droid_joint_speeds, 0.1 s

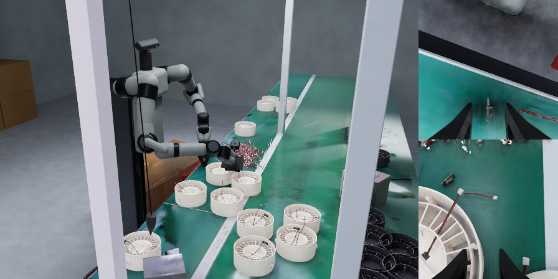R joints -10 26 -26 -101 -17 15 -75, 444 -7 66, -8 70 -71, 99 10 -1, 26. L joints -7 65 -54 -135 -68 -10 -74, 244 107 17, 0 0 -100, -36 93 0, 26. Camera 892 -1665 845, -31 89 -34, 94 33 0

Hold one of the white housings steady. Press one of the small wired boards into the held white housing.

[0.00, 0.00, 0.00, 0.00, 0.00, 0.00, 0.00, 0.74, -0.01, -0.02, -0.01, -0.01, 0.00, 0.04, -0.04, 0.72]
